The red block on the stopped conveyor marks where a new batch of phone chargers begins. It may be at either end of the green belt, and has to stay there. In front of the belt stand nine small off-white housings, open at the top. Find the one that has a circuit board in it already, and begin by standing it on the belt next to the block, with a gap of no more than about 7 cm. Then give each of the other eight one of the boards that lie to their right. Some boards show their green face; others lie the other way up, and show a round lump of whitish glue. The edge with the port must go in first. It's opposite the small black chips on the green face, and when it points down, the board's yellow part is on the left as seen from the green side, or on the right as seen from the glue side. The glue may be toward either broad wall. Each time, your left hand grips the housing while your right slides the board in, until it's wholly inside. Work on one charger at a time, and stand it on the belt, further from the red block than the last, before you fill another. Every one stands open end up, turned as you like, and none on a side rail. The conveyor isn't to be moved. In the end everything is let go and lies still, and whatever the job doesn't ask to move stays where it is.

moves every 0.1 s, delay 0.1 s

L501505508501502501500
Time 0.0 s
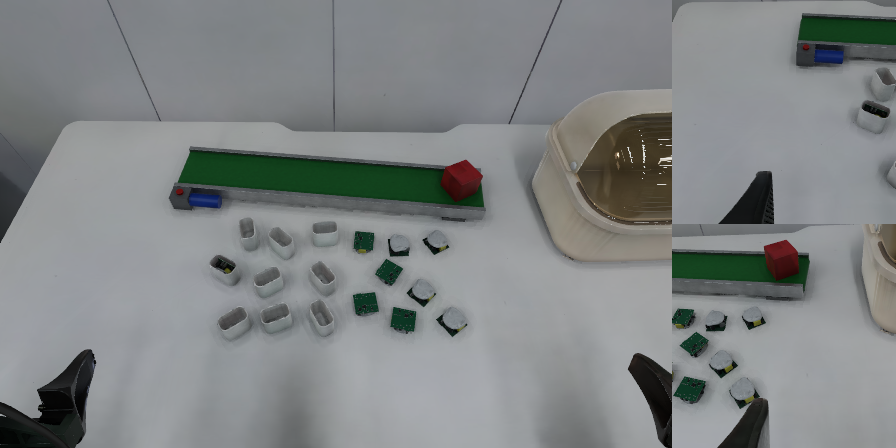C555 R582601283490551585599507507100 L429599283498550587600501502099

L501509516502503502500
L504515527504505503500
L506519534505507504500
L506517532505507504500
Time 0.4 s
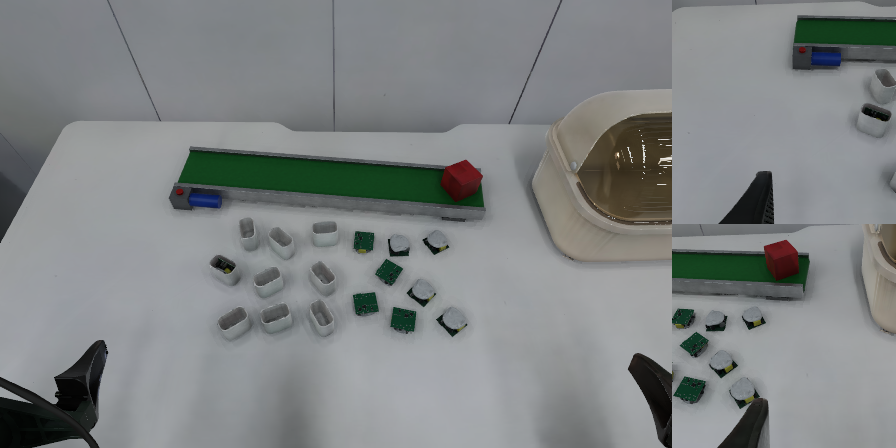C555 R582601283490551585599507507100 L430603288500549587600503499099

L508518531504508505500
L511519532502508506500
L513521533502508506500
L515522532499508505463
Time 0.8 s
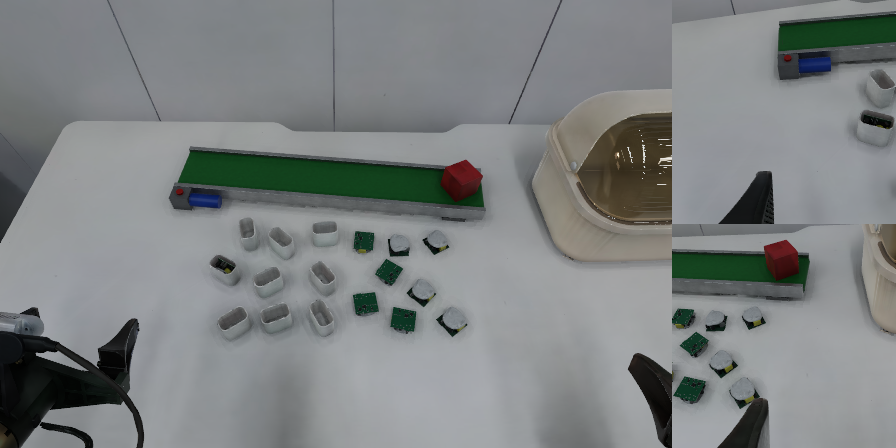C555 R582601283490551585599507507100 L432611298505548588599509490099

L515524532496508505463
L515522529495508505478
L514524529495508504500
L514526528494507503500
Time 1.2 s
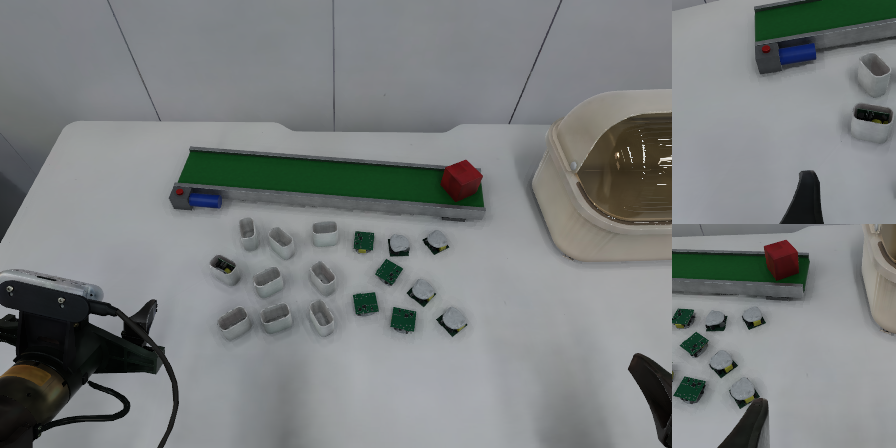C555 R582601283490551585599507507100 L437620308509554584597513481063

L512525526494506502500
L512526525494506500500
L513527526494506499500
L513525527496506497500
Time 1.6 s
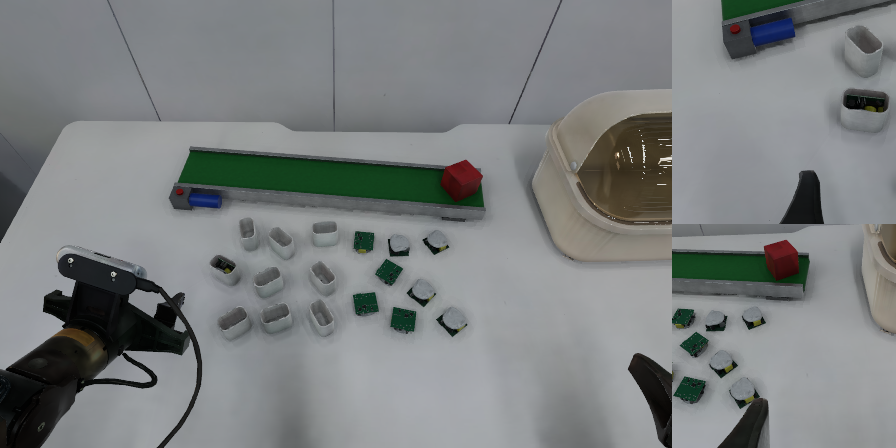C555 R582601283490551585599507507100 L441630316512563577595514473063

L514524529498505495500
L515524530499505493500
L514522530500504492500
L510513522501503494500
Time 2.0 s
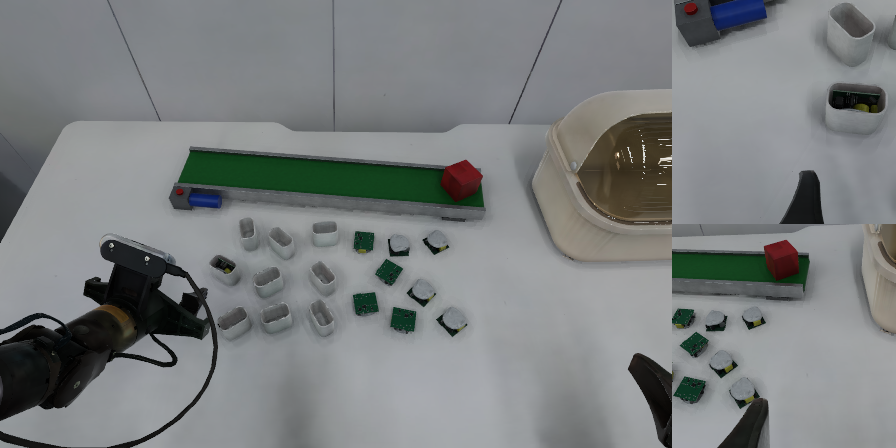C555 R582601283490551585599507507100 L445641324519567571594508467063

L509511518501502495500
L507512515501501496500
L506513515501501496500
L505511514501500497500
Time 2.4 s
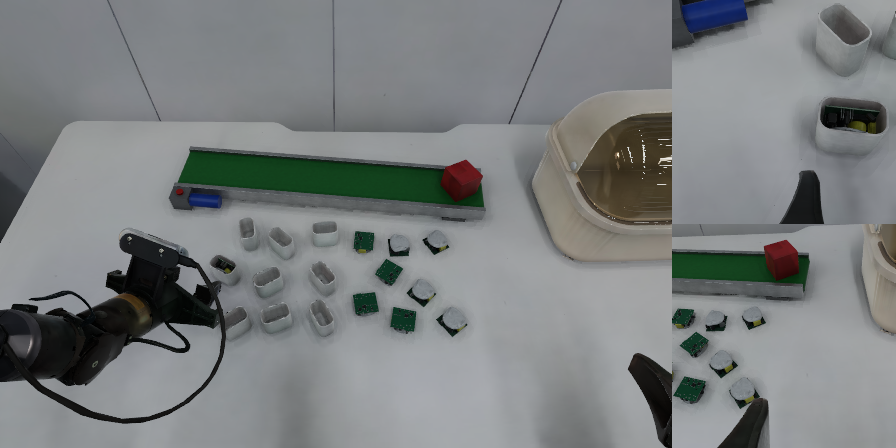C555 R582601283490551585599507507100 L448647329525567570593503464063

L504508513501500497500
L503505510
L502504509
L502504509
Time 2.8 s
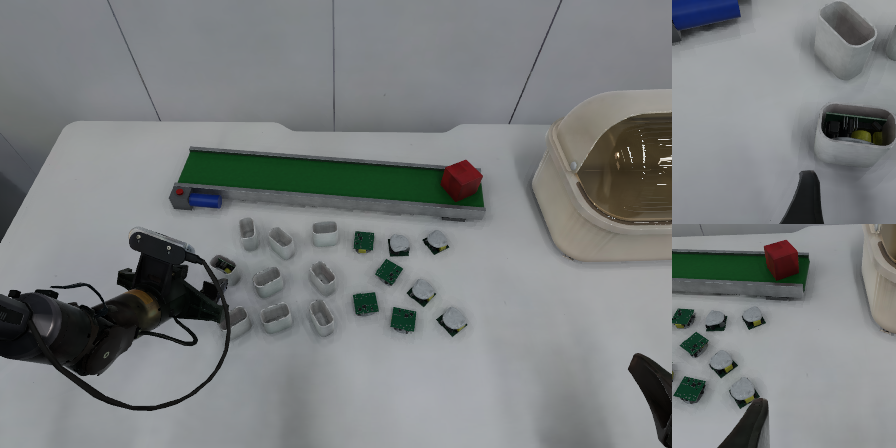C555 R582601283490551585599507507100 L449651332527567569593500464063

L502504509
L503504509
L502502508
L502500506
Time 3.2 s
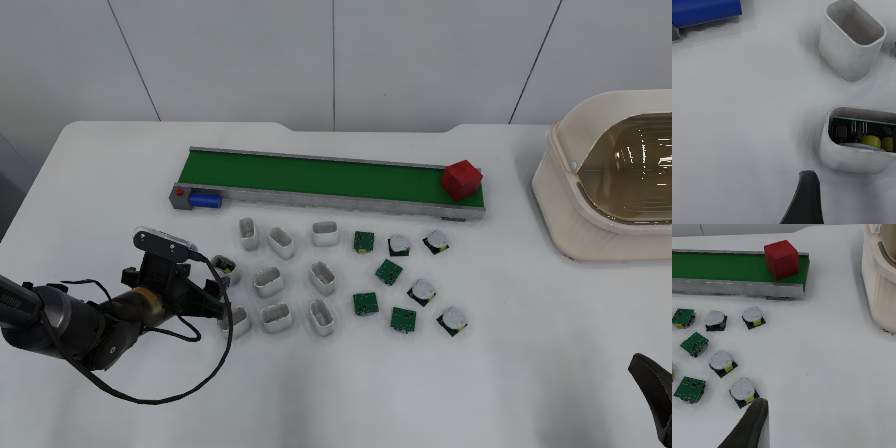C555 R582601283490551585599507507100 L449653334526567569593500464063

L502499504
L502498503
L502498503
L502498503
L502498503
L501498503
L501498503
L501499502
L501499502
L501499501
hold
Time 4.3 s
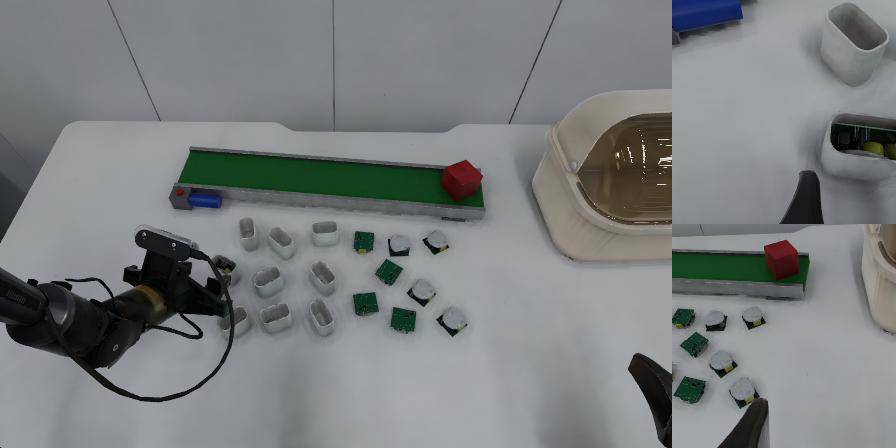C555 R582601283490551585599507507100 L449653335527566570593500464063

L501499502
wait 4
L503505506
L506511512502500499500
L508517518
L509520521
L507517518
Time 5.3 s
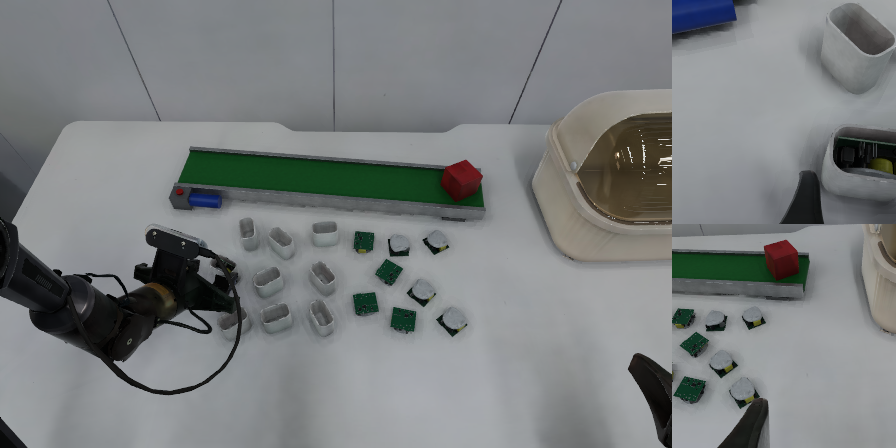C555 R582601283490551585599507507100 L451657339527565571593500464063

L505513514
L503507508
L502503505
L501501502
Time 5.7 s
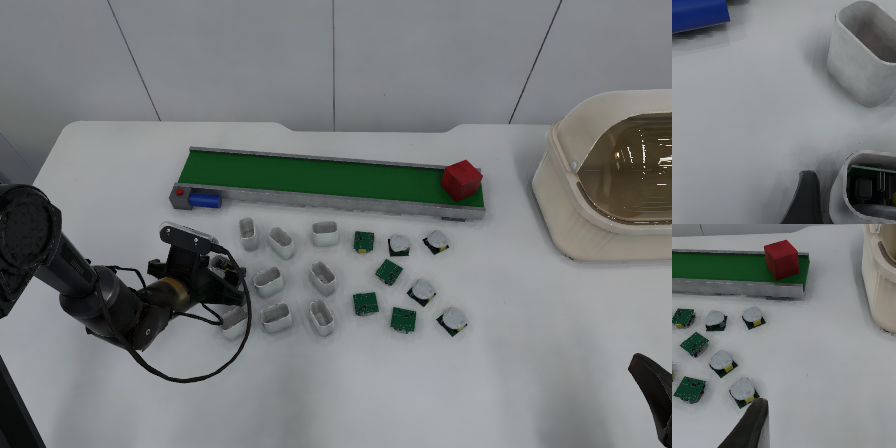C555 R582601283490551585599507507100 L453662343527565571593500465063

hold
L500500500500500500492
L500500500500500500492
hold
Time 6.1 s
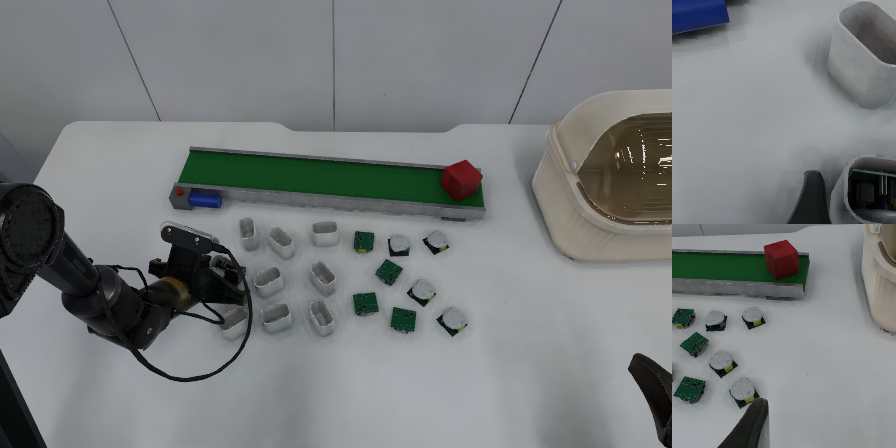C555 R582601283490551585599507507100 L453662344527565571594500465058

hold
hold
hold
L500500500500500500460
L500500500500500500460
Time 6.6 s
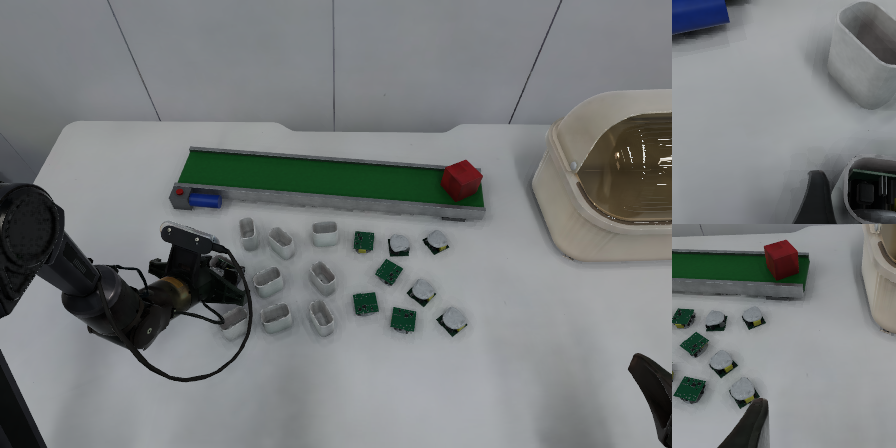C555 R582601283490551585599507507100 L453662344527565571593500465052

L500500500500499500460
L500499500500499500460
L500499500500500500460
L500490500
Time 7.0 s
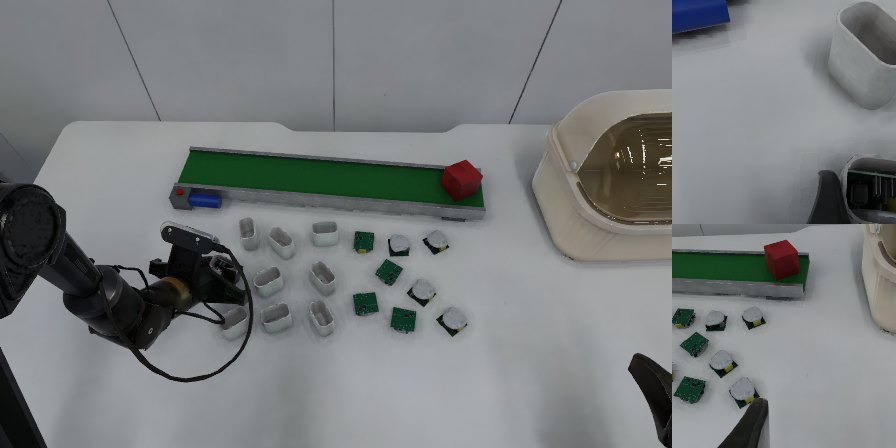C555 R582601283490551585599507507100 L453662344527565571594500465047

L501481500
L501463500
L502451500
L513456507499503501490
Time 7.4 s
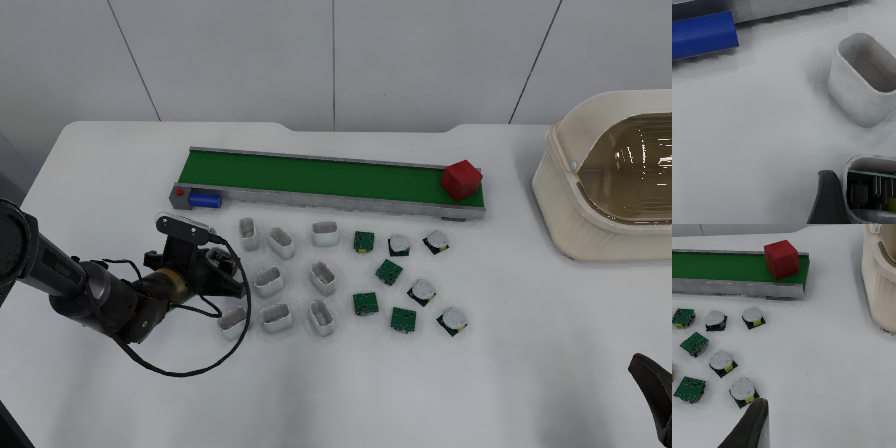C555 R582601283490551585599507507100 L453654344526564572594500465047

L523467514499506504490
L527477517499507506490
L530484518499507506490
L534488517499506505490
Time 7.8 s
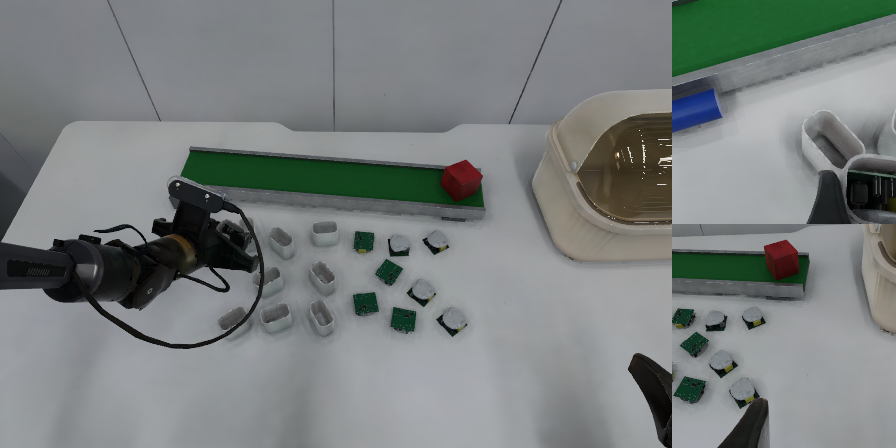C555 R582601283490551585599507507100 L460644350529565570591504459047

L536491517499506504490
L536495517498506504490
L536496518498506504490
L536496518498505504490
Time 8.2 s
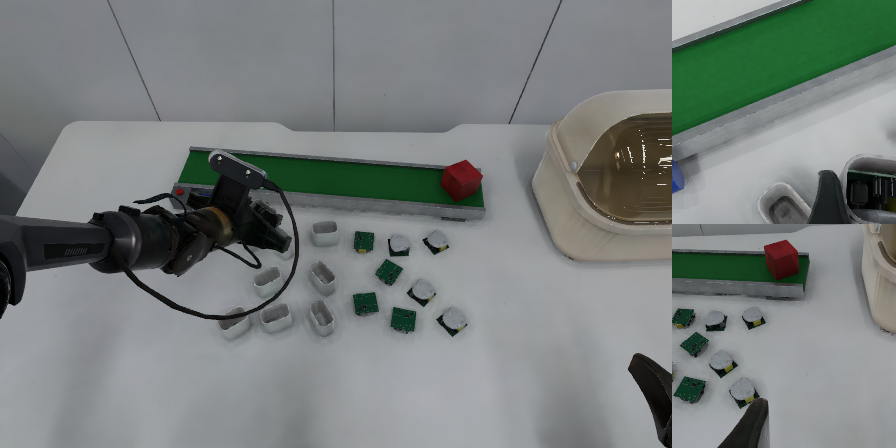C555 R582601283490551585599507507100 L473640357531567568587508452047

L536496518498505503490
L537496517498504503490
L537495517497504502490
L537495517497504502490
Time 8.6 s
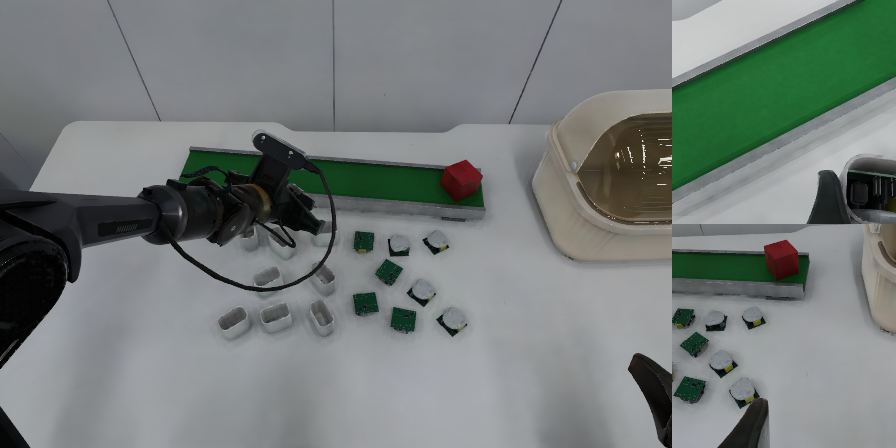C555 R582601283490551585599507507100 L486639364533569565584510446047

L537495516497504501490
L537495516497505500490
L538495514497506500490
L539495514497506499490
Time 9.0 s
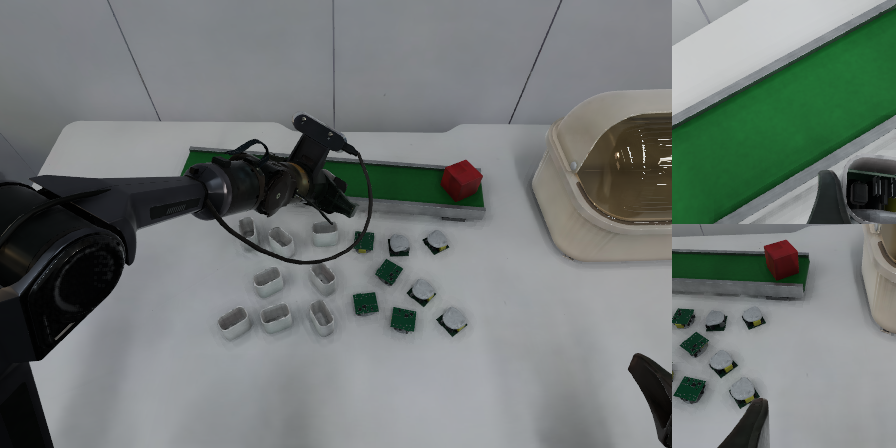C555 R582601283490551585599507507100 L499638370536570562581509442047

L540494513498505499490
L540494513498505499490
L540494513498505498490
L539494513498506498490
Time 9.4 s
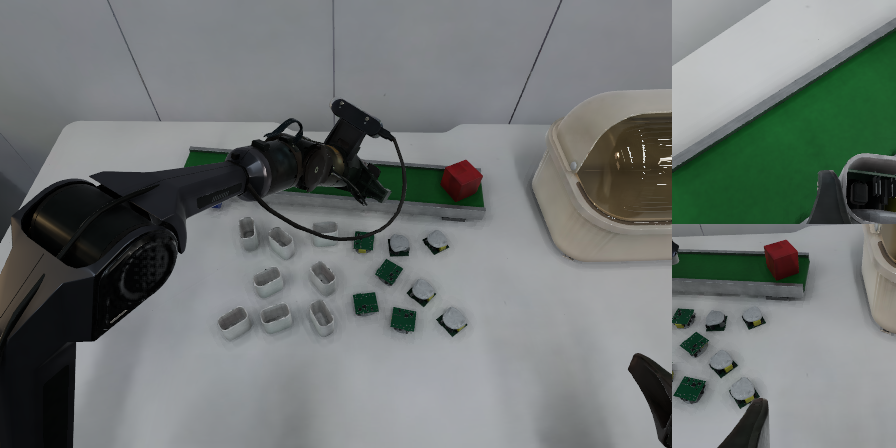C555 R582601283490551585599507507100 L513637376541570558577507437047

L539493513499506497490
L540493513499507496490
L537493511499506496490
L526494507499505497490
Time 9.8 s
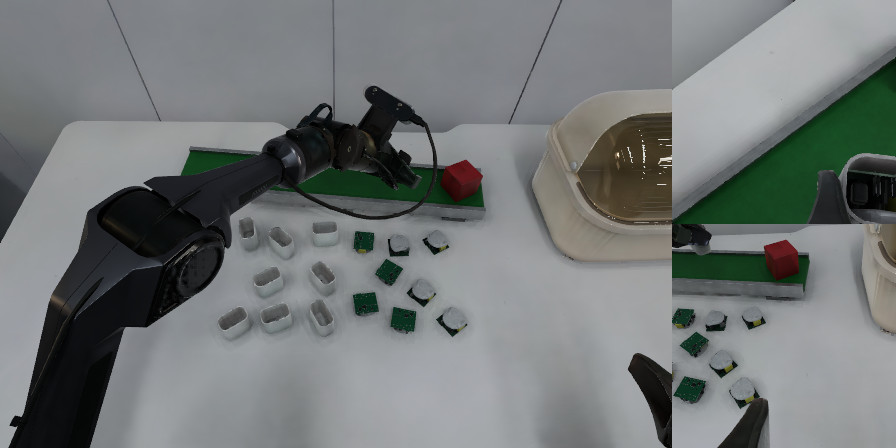C555 R582601283490551585599507507100 L526636382548569555573504432047

L521499504499505498490
L519503503500505498490
L517504502500504498490
L516504500500504498490
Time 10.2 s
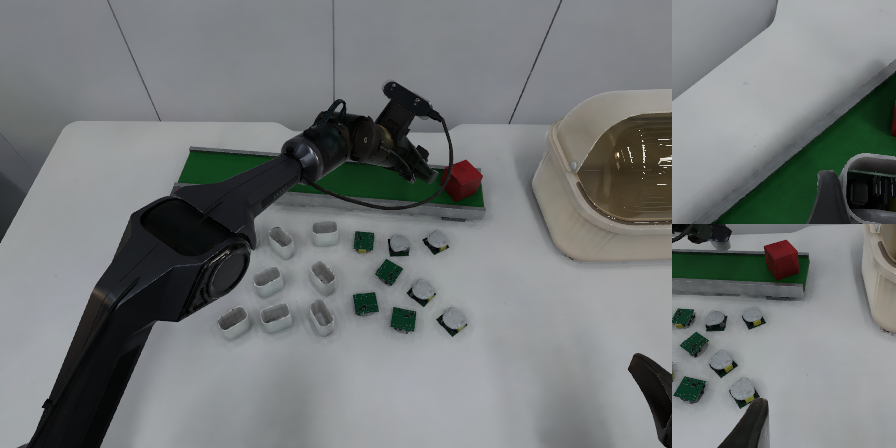C555 R582601283490551585599507507100 L534637384552567552570501428047

L513502500500503498490
L508498499
L504499499
L502500499
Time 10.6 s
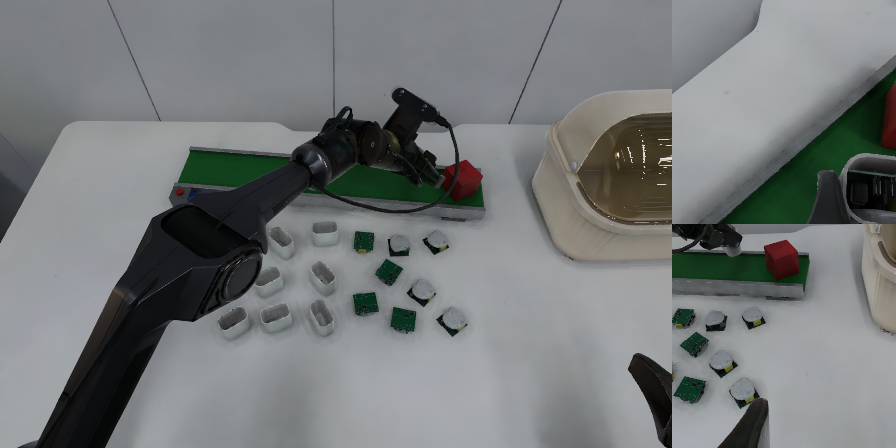C555 R582601283490551585599507507100 L538640384555567551568500426047

L501502499
L501503500
L500502500
hold
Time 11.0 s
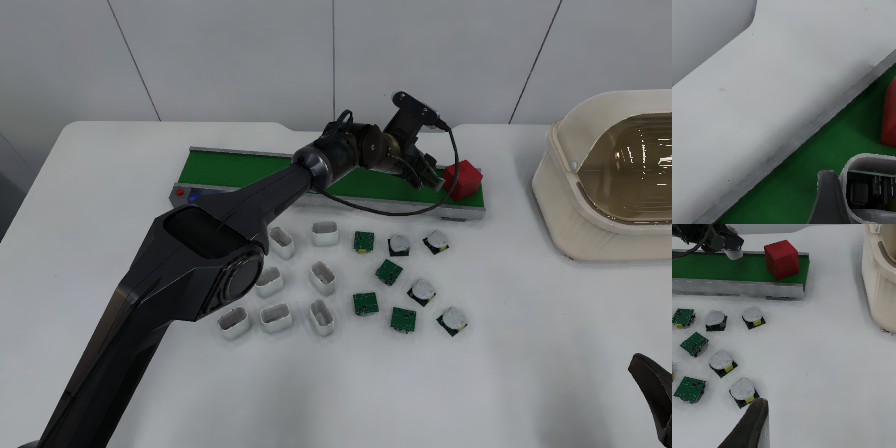C555 R582601283490551585599507507100 L538642384555567550567500426047

hold
L500498500
L500497500
L500497500
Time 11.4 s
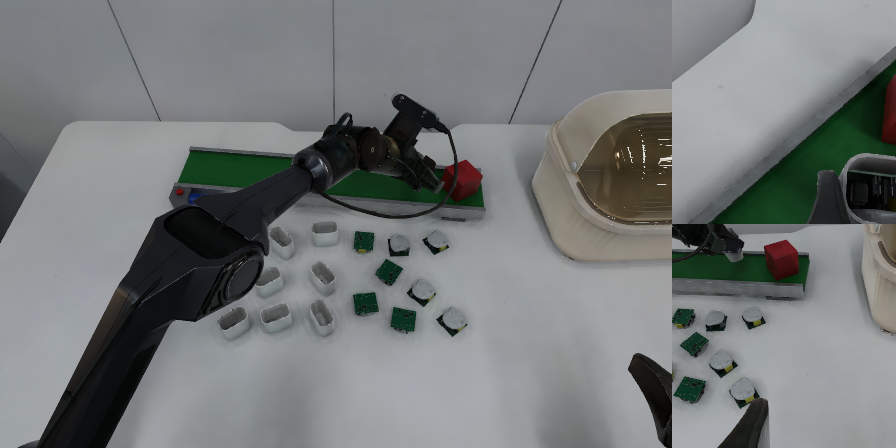C555 R582601283490551585599507507100 L538643384555567550567500426047

L500497500
L500497500
L500497500
L500497500
L500497500
L500497500
L500497500
L500497501
L500496501
L500496501
R498500503497498499500 L500497506
R496500506494496498500 L499498512
R493500511489492496500 L501508512
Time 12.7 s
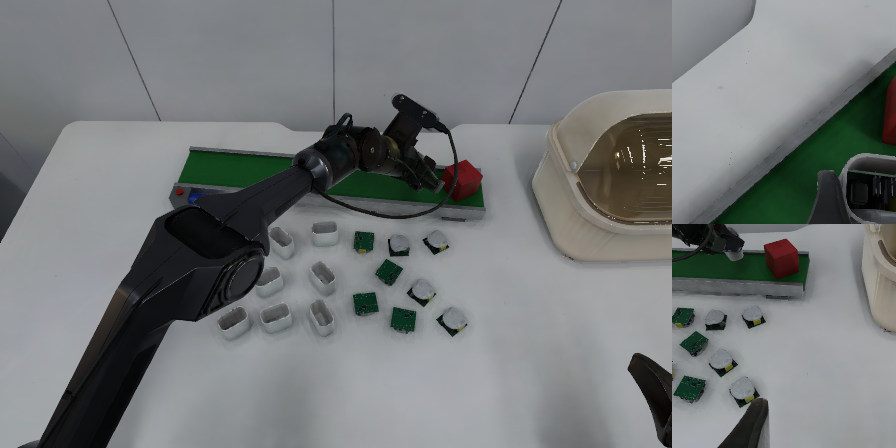C555 R582602284490553584599507507100 L539642385556566551567500426047

R491497514487489494500 L502519510
R488497518485486493500 L502526505
R486498520484485493500 L502526502
R483500522484485492460 L501520501
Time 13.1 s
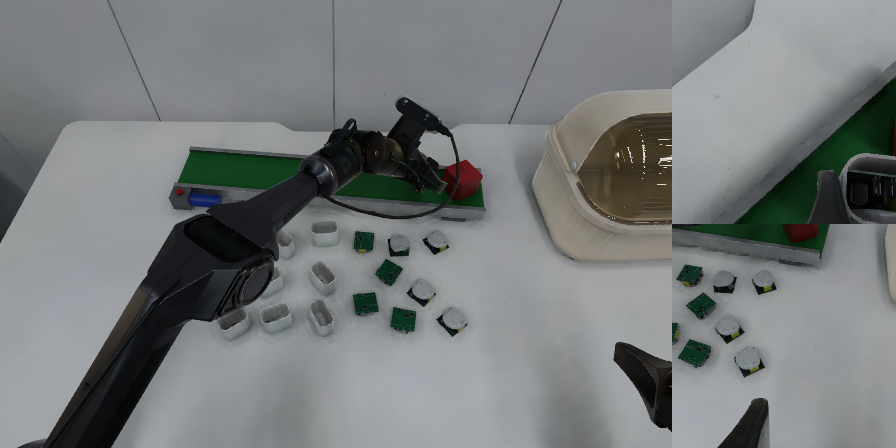C555 R579602288484566573598503518100 L540647387556566550567500426047

R483501523484485492460 L500512503
R481503524485484491468 L500504504
R479505524485484491486 L501500504
R479508525485485490495 L500498503501500500514
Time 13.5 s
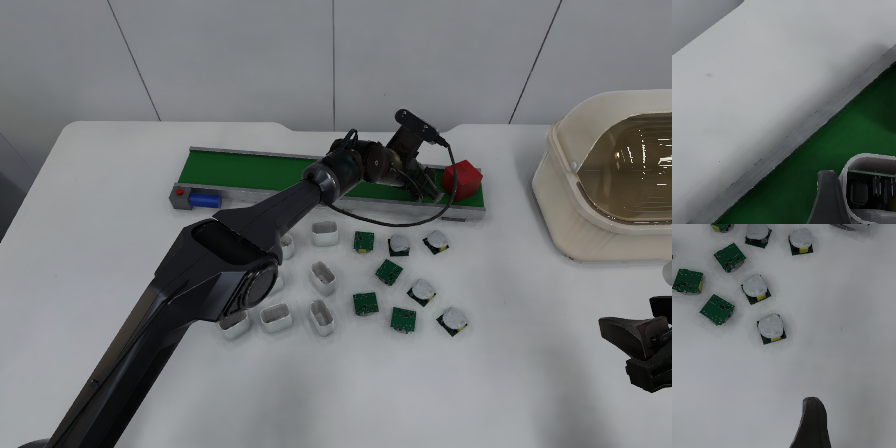C555 R572603295478580556593500537056 L540652387555567550567500426047

R480510527486486490500 L500498503500500500509
R477512528486484490500 L498491500500500500506
R475514528487483490500 L495485498
R473516527488483491500 L489475494499499502500
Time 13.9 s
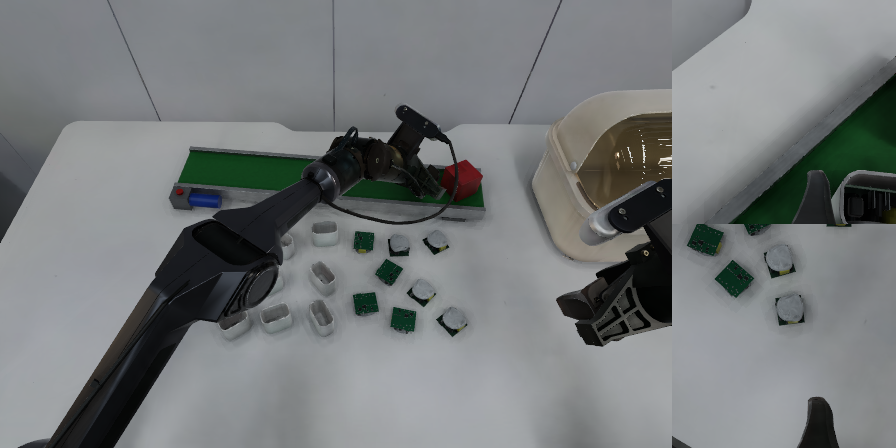C555 R565607304480590538586498551053 L541650387556566550567500426056

R473517526489483492500 L485465493
R478513520491487494500 L486469494
R478513520493487494500 L474482496503497505500
R476514521493487494500 L462496497505495508500
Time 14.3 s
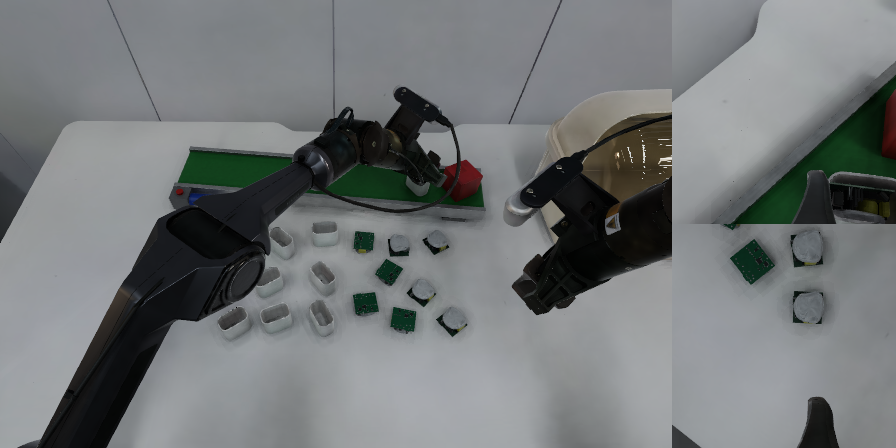C555 R557614312484596522576498565053 L538639385556565551567501426056

R475515522493486494500 L456503499506494510500
R474517525494486495500 L455503499508495509506
R473517526495486495500 L455502498509496508506
R472517528496486496500 L455502497509497508500
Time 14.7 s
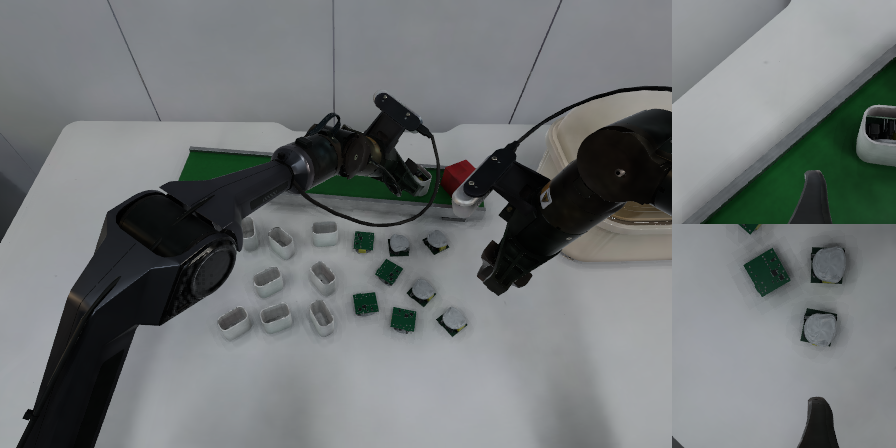C555 R549619319487598513565499576053 L526639382546567557570512429060

R472517528496486496500 L456502497509498506500
R472518528497487496500 L456503498509499505500
R472519527497487497500 L456503498508500504500
R472520526498487497500 L456503497507501502500
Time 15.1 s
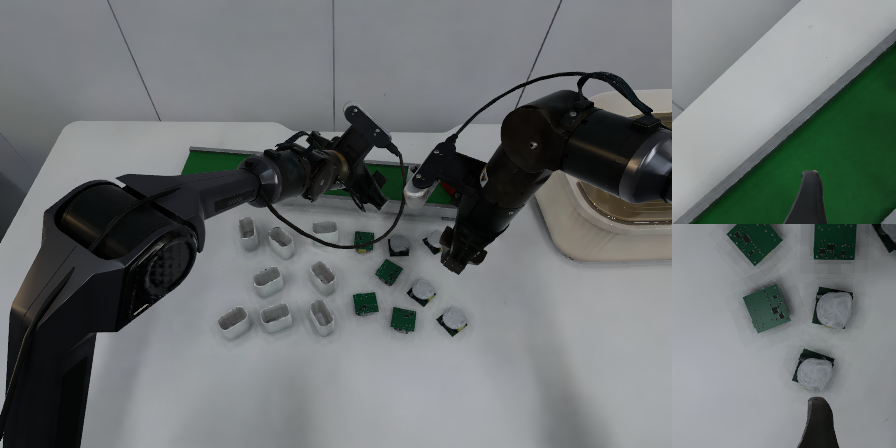C555 R539626329489599508554499584053 L512641380541565564569524432061

R473521526499487497500 L456503496507502502500
R472521526499487498500 L457503495507503501500
R472520526500487498500 L459504492505503499500
R472520526501487499500 L460505490504504498500
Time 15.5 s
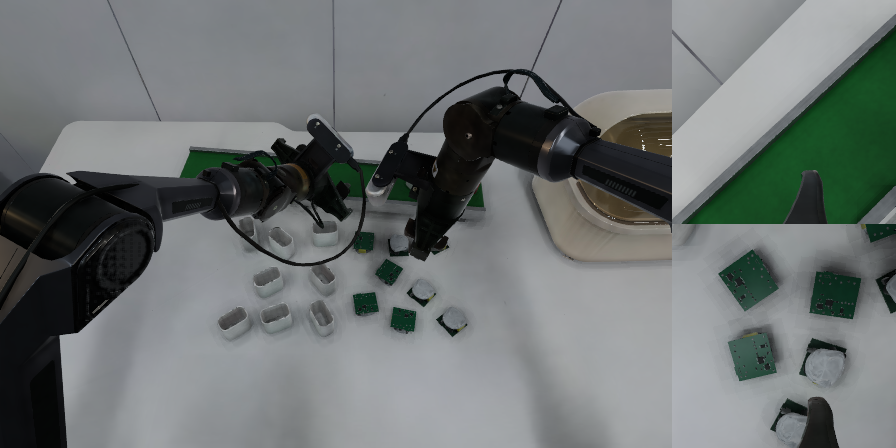C555 R530633338490599505542499591053 L497642377541561568567531433061

R473519526501487499500 L461506488503503497500
R473519527502488499500 L462507485501504496500
R472519527503488500500 L463508483500505494500
R473519527503488500500 L464508482499505493500
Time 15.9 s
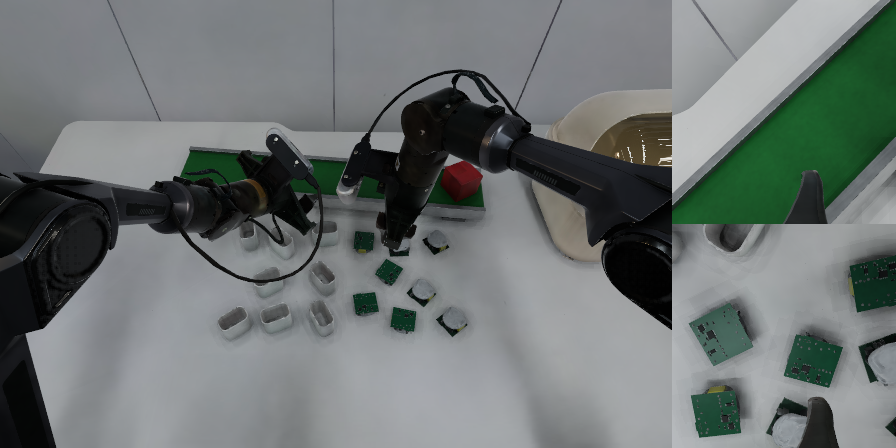C555 R521640348490599506530497595053 L484644373545557569566531431061

R475521523502489500500 L464509480498505491500
R479523519502490499500 L464509479497504490500
R482523515501491499500 L465509480496503489500
R488520509500494499500 L465508480495502488500
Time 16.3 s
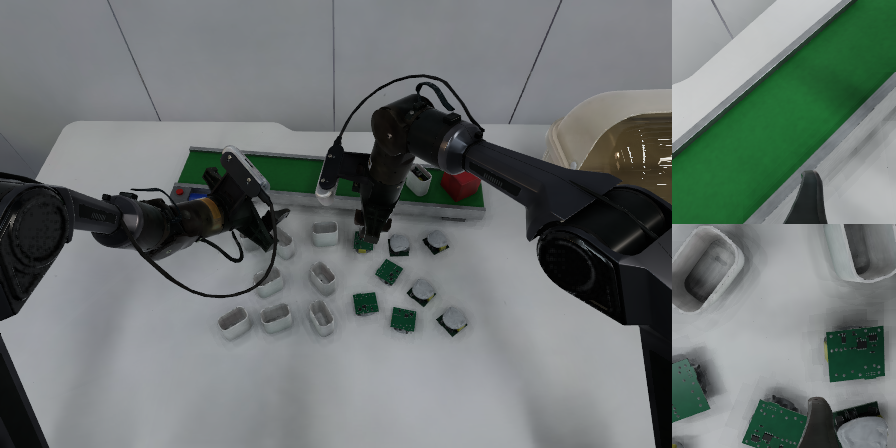C555 R513648355489599508519494598053 L472646367554553566565523428061

R493515504500496499500 L467508481494502487500
R497511502 L471510482494502488500
R497508501 L478511485494502491500
R497504501 L484513486494501492500
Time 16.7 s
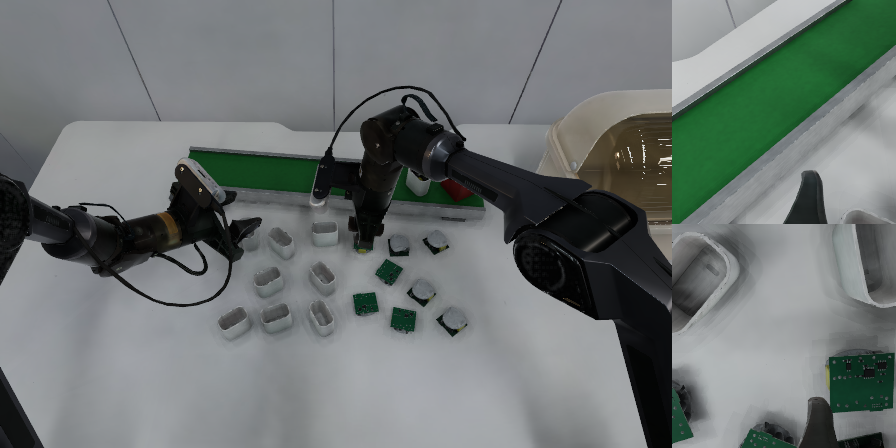C555 R511654356490599506515495599053 L461646362562546564567512427061

R498502501 L488514487494501492500
R498501501 L490515488494501492500
R498501501 L491514489494501493500
L495511491495500496500
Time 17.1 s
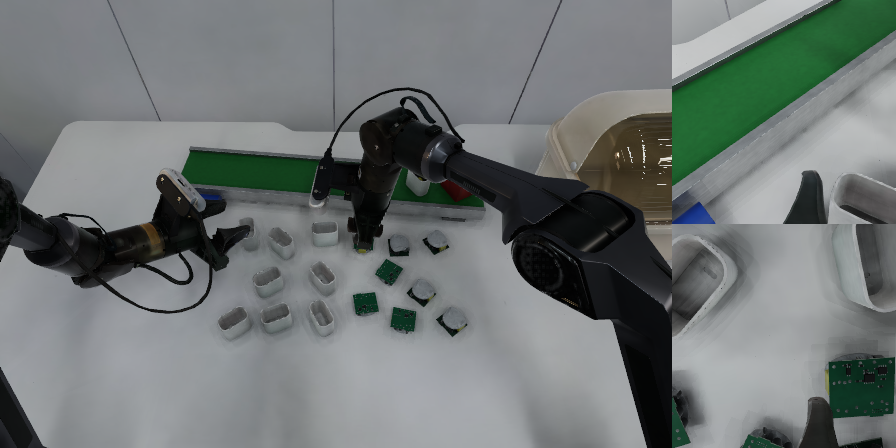C555 R511654357489599507515495599053 L457648359566543562567504426061

L499511494496500498500
L501512497497500499500
L502514499
L502514500
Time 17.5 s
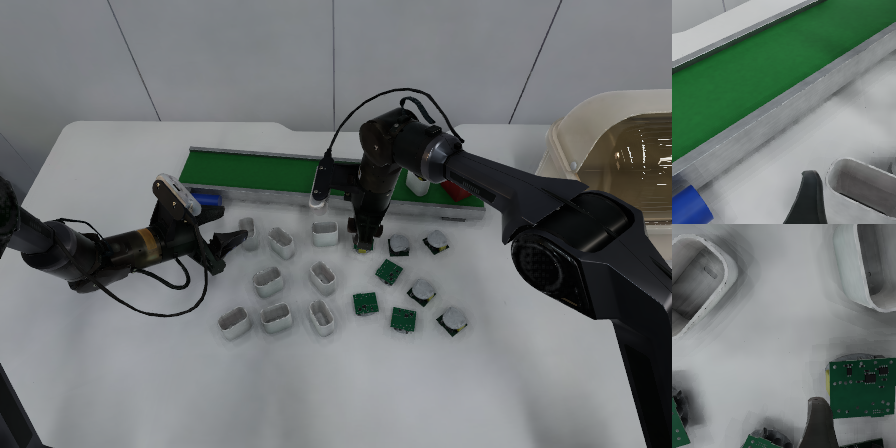C555 R511655357489599507515495599053 L457650358567543561567500426061

L502511501
L501507502
L500505501
L500505501
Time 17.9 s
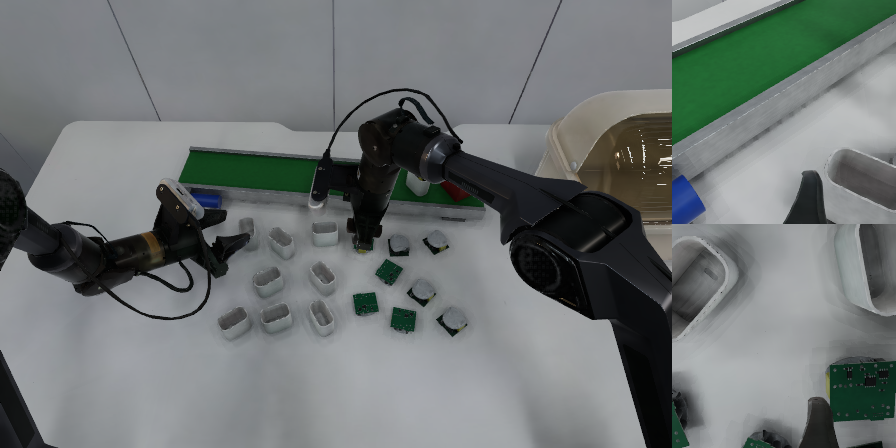C555 R510655357489599507514495599053 L457653358567543560567499426061

L500505500
L500505500
L500504500
L500504500
L500504500
L500504500
L500504500
L500504500
L500503500
hold
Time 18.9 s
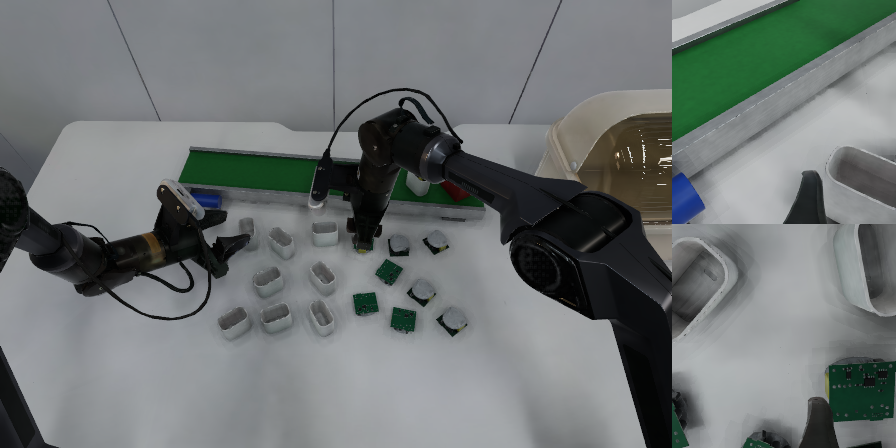C555 R510655357489599507514495599053 L457653358567543560567499426061

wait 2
R499509500 L503509503500501500500
R497518501500498500500 L505517506500502500500
R496529502 L509524509
R496536502499497500500 L511528510500502500500
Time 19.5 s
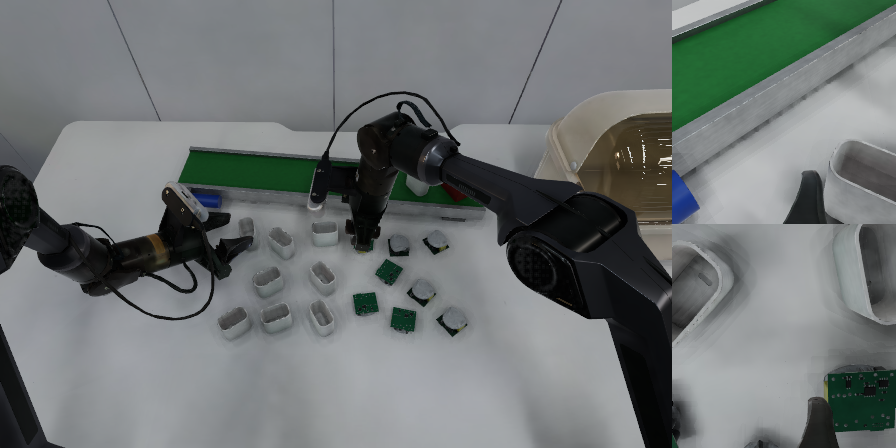C555 R510657357489599507513494599053 L458657359568543559566499425061

R496532500 L510523509
R497525500 L508517507
R499514500 L504508505
R499507500 L502503503
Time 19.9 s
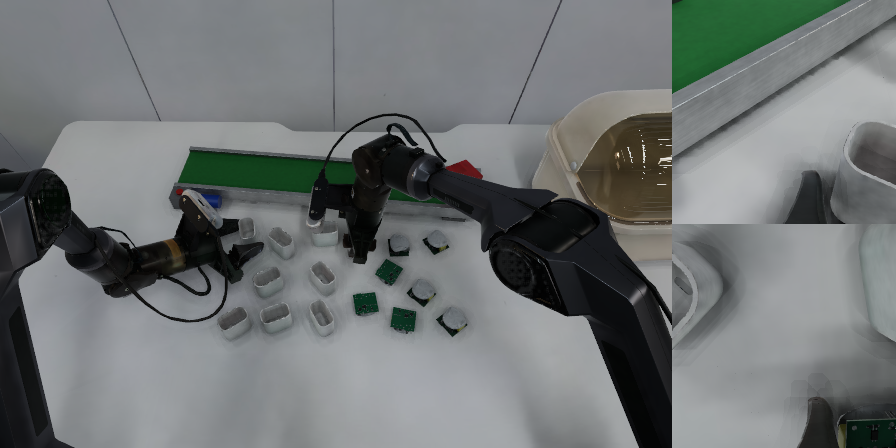C555 R509667358490599507511495599053 L461665362569544558565498424061

R499503500
hold
R500501499500501501491 L500500501501500500493
R500500500500501501491 L500500501501500500493
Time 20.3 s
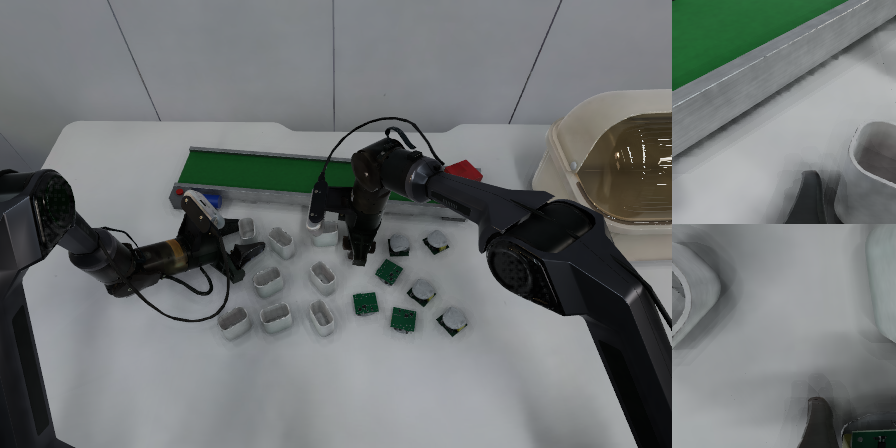C555 R509668358489599507511495599051 L462666362569544558565499424060

hold
hold
R501500498
hold
R501500498499501500460 L500500500500500500460
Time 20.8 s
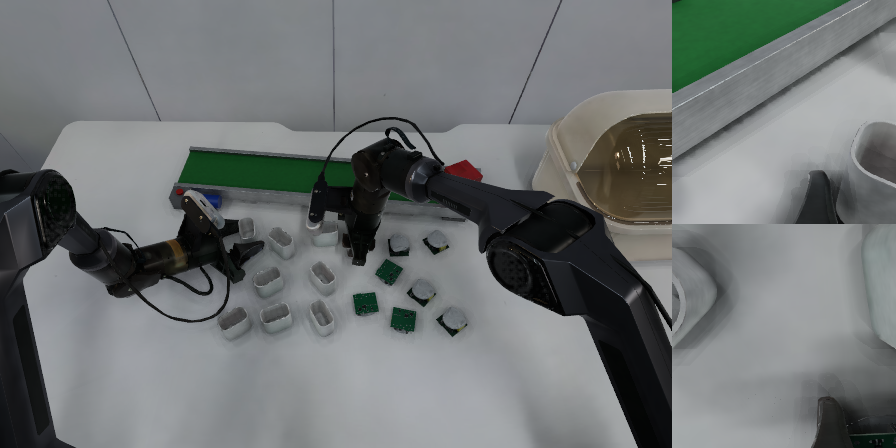C555 R508669358489599507511494599045 L462666362569543558565499424055

R501500498499501500460 L500500500500500500460
R500500499499501500463 L500500500500500500460
R501500499499501500463 L500500500500500500460
R501499498499500500463 L500500500500500500460
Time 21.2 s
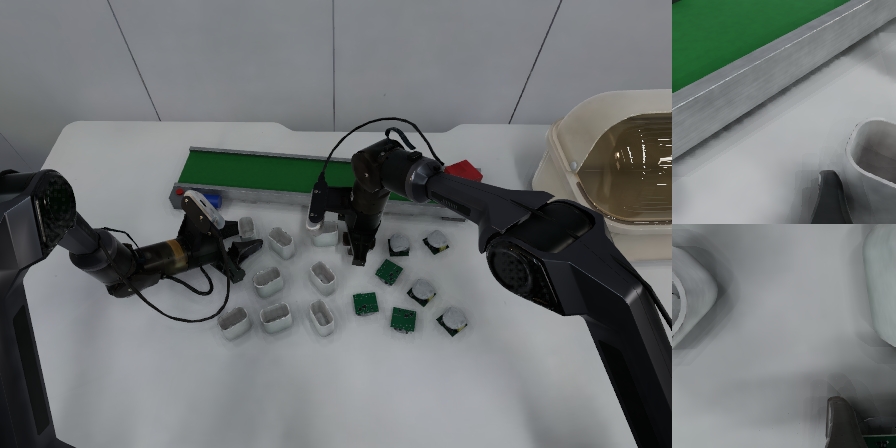C555 R508669358489599507511494599037 L462666362569543558565499424046

R500490499
R500481499
R500467499501501501490 L500493500
R500456498503502501490 L500487500
R499453499504502502490 L500483500
